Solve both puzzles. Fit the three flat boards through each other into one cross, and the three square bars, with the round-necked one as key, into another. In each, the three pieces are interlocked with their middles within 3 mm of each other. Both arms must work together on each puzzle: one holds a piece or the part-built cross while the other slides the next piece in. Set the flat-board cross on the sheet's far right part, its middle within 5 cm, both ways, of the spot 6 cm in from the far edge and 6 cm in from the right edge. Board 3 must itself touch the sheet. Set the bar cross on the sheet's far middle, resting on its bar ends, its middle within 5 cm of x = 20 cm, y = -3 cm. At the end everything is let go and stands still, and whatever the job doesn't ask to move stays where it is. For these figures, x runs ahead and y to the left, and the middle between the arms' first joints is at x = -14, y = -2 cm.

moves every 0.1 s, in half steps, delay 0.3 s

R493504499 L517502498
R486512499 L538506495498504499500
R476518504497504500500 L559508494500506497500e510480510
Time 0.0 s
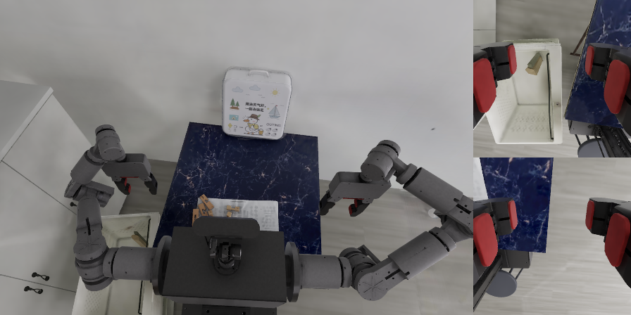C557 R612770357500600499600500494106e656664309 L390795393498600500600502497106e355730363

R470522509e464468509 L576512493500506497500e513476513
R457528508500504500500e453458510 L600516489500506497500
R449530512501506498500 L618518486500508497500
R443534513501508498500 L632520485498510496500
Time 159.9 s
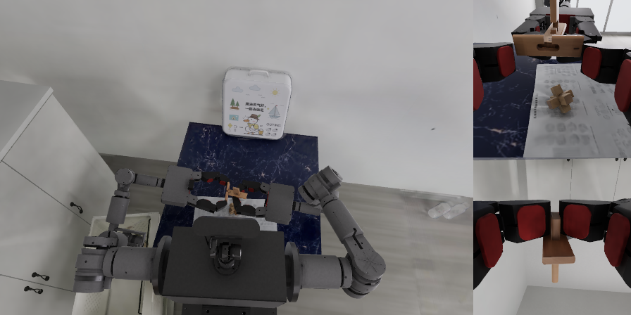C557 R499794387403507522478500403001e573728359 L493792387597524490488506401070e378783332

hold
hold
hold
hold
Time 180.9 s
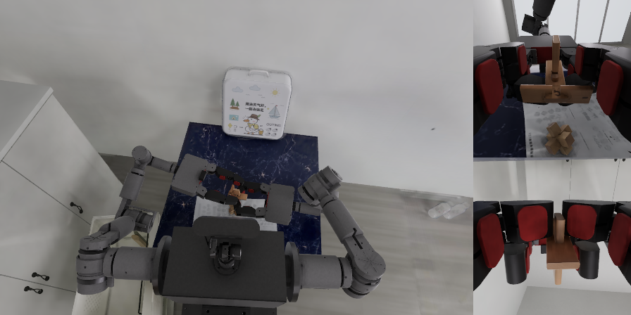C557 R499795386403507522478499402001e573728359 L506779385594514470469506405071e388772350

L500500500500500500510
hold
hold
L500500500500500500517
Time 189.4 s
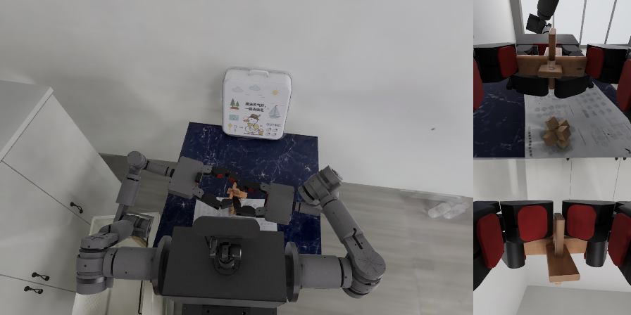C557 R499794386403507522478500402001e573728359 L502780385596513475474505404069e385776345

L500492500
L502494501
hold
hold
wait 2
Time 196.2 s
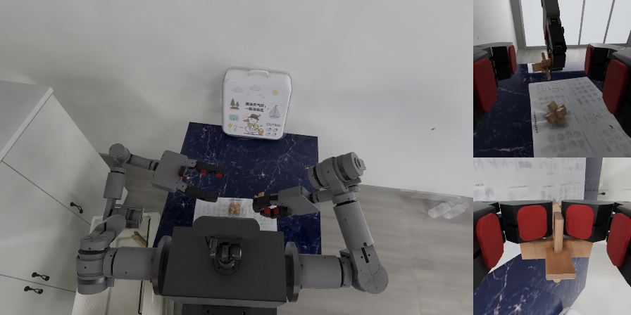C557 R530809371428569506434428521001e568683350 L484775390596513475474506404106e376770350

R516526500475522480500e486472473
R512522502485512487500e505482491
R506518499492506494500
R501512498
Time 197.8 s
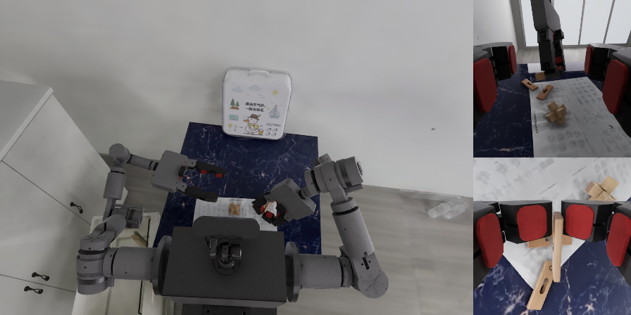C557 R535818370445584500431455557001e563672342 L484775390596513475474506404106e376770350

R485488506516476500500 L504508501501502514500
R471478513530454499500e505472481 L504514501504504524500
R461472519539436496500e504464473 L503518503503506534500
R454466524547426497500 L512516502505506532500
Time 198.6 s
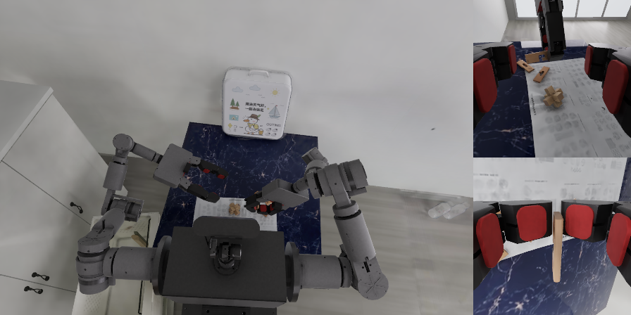C557 R524811375447585501415448490001e562665335 L487780389587539471468500405106e377761358

R452464523547422497500 L533516488
R454466521544424497500 L525512492
R456468518542428496500 L518510494
R469478513531448497500e517484496 L508504496
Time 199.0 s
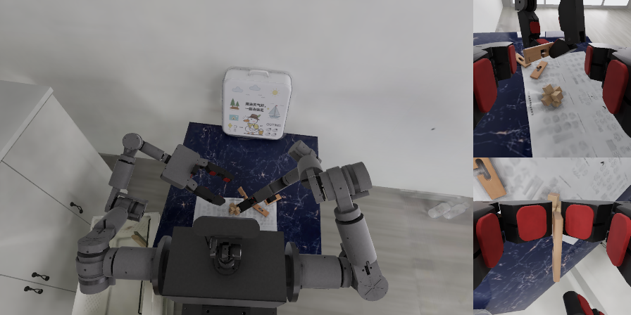C557 R514803380449586501439464430001e561661330 L494783387586542470467499405106e381761359

R477484509520466498500e529482506
R492492506510484500500
R499498504503496500500
hold
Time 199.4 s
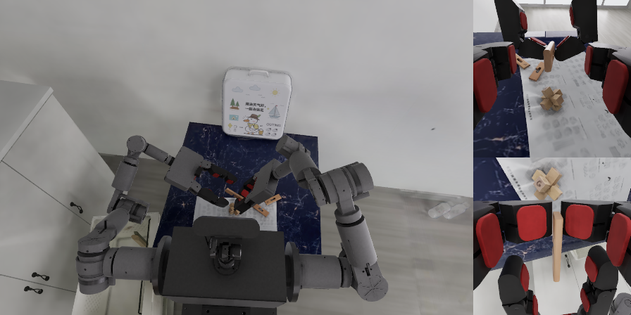C557 R507798382451587501472484405001e561659328 L496784386586542470467499405106e382762358

hold
hold
hold
L504502501498500499460
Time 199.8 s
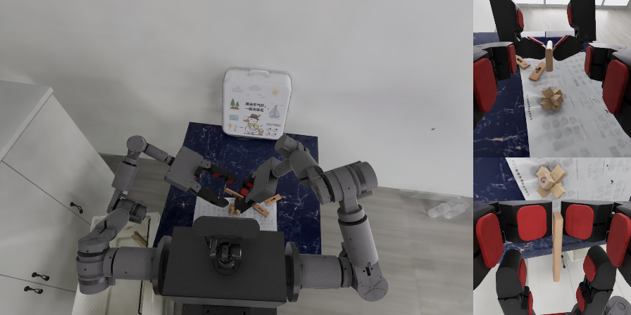C557 R507798383450587501473486405001e563658329 L496784386586542470467499405106e383762358

L509504505496498499460
L507504504498500499460
L503502500500500500460
L505502497500500500496
L511504496500500500478
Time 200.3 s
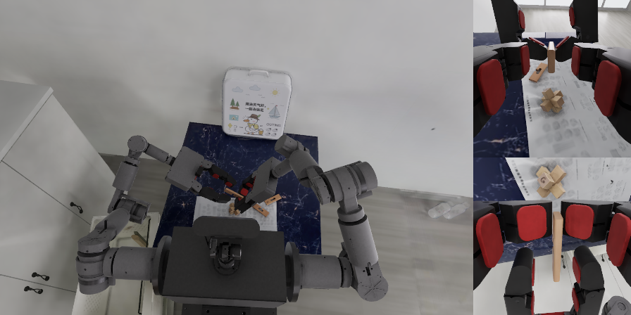C557 R507798383450587501473486405001e563658329 L497785386586541469468497405010e383763358

L513506497
L513504497
L507502498
hold
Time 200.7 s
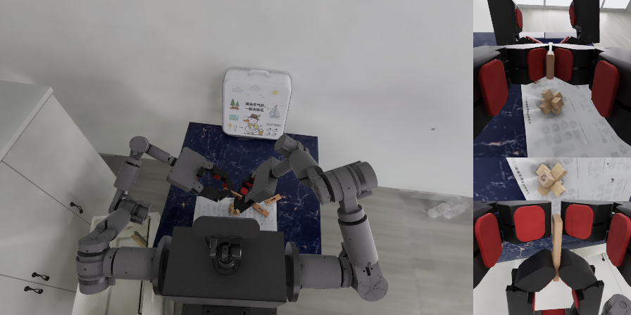C557 R506798383450587501473486405001e563658329 L499786385586541469467497405002e384763358

hold
hold
hold
hold
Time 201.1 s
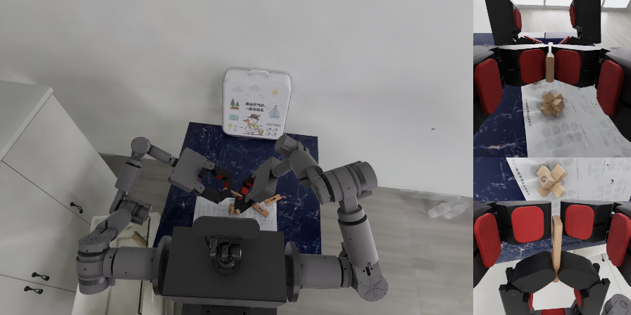C557 R507798383451587501473486405000e563658329 L500786385586541470467498405002e384764358

hold
R504496501500500500540
R508494499500500500540
R508492499500500500540
R510490500500500500540e535484508
R506494502500500500540e539484512
R502498501500500500535
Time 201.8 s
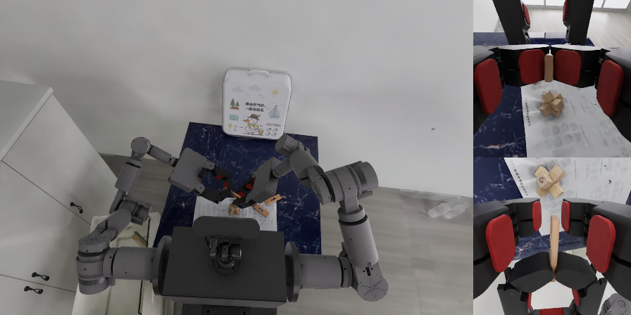C557 R507797383450587501474486405045e564657329 L500786386586541470468497405001e384764358

R514508493498500499520
R526514490498502499507
R537520487e543490514 L496500502500500503500
R544522484497504500500e553490518 L495500503502500507499
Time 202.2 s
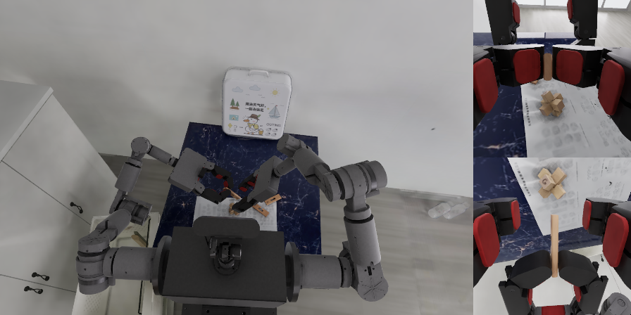C557 R509797382451587501474486405106e570655330 L500786386586541470468497405002e384763358

R539522491481526495500 L490498502502500525499
R534522497466548490500 L487494503505500541499
R530522499460560485500 L485494506509498546499
R528522500457566483500 L483496504510498547499
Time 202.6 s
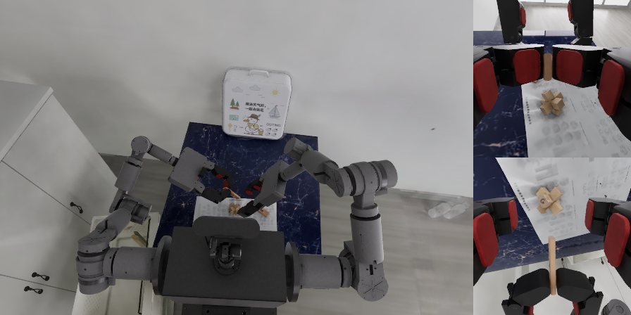C557 R518801379453588498461477411106e572656333 L498786386580552470469494405002e386757362

R527522499457568480500e473532520 L482500503510498547499
R528522497458570478500e485532524 L483500502510496547499
R530522499461570478500 L484502497513496547499
R528522500464570478500 L485500496514496546499
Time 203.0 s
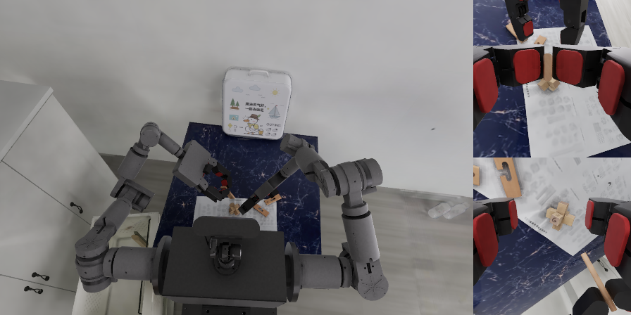C557 R523805380461592492425464444106e567661335 L496785386561575474472490405002e393742370

R530522499466570475500 L487502494517494545499
R528522497466572475500 L488504493517492545499
R527522499468572473500e493544528 L489504491516494537499
R530522501470572470500 L491504492514496530499
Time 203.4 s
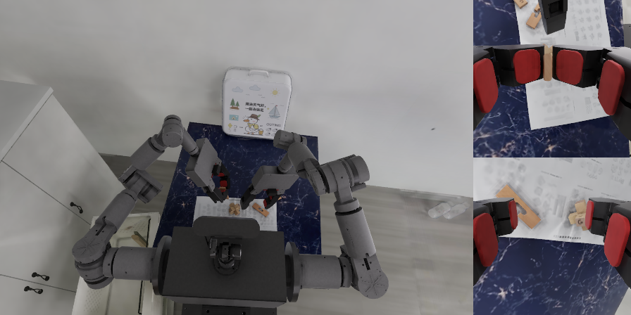C557 R529810380471594484405470500106e563669340 L492786385533593484479491403002e407724374

R527518499478560474500 L495502496507498516499e548488485
R523516498482550478500 Le525506492
R511508499489526488500
R503504500497506497500
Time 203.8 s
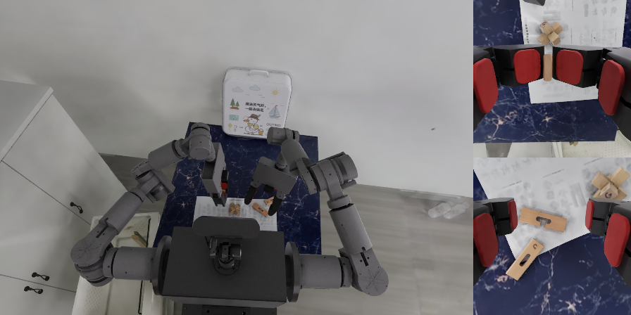C557 R535814380479595477414494551106e561678345 L491787383513599494484496401002e420715373

hold
hold
hold
hold
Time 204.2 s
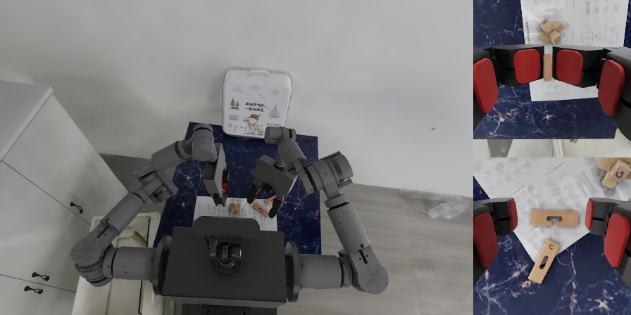C557 R537815380482595475420501560106e560681347 L490787384513599494484496401002e423715372

R498508496
R495518493500502500500
R494530495500504500500
R493538496500506500500
R495534496
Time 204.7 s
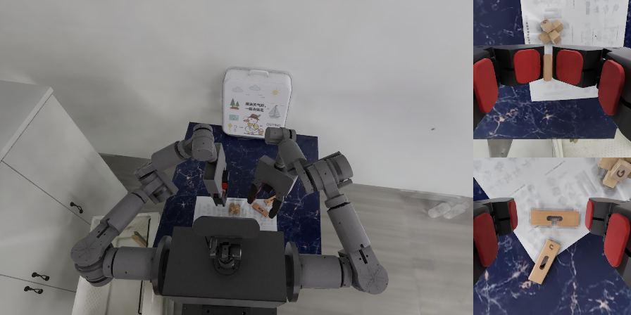C557 R536817380482595475421500561106e560682347 L490787384513599494484496401002e423715372

R498528499
R500520500
R500512500
R500506500e511500506
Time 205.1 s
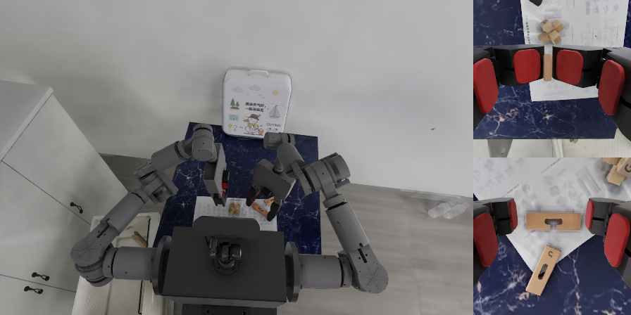C557 R535823379481595475422501563106e560684348 L490787384513599494484496401002e423715372

Re509498505
hold
hold
hold
